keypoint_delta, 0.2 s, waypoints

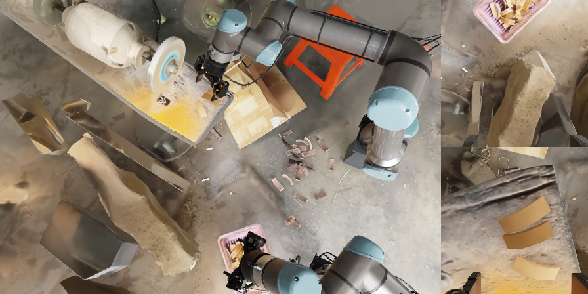R -49 1167 552, -28 92 -27, 60 -5 -80, 88. L 38 1038 1, -40 90 18, -40 0 -91, 87. Camera 1716, 0 96 29, 100 0 0

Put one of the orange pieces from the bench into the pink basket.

R494506494524509499534513533
